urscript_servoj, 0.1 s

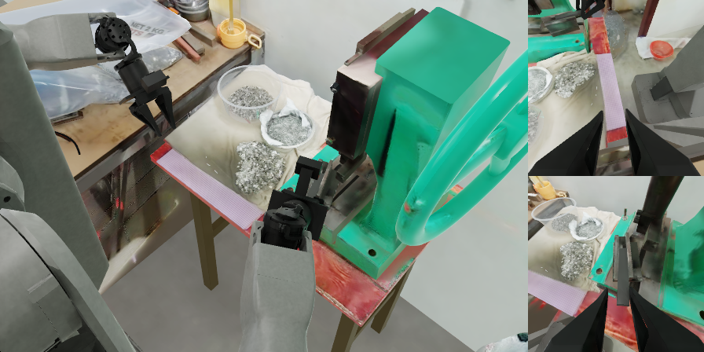R joints 2 -43 30 117 -49 -37 -20, 504 -151 99, 70 32 -64, 40 -92 -3, 32. L joints 9 51 -28 -101 10 7 72, 445 182 106, -11 -76 -65, -99 14 1, 33. Camera -7 -512 1004, 45 41 -80, 69 -73 1
servoj([0.0381, -0.7587, 0.5260, 2.0394, -0.8533, -0.6491, -0.3511]) # right
rq_move(164) # right
servoj([0.1557, 0.8887, -0.4970, -1.7613, 0.1777, 0.1242, 1.2513]) # left
rq_move(161) # left

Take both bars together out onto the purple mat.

servoj([0.0346, -0.7672, 0.5282, 2.0300, -0.8461, -0.6325, -0.3570]) # right
rq_move(160) # right
rq_move(158) # left
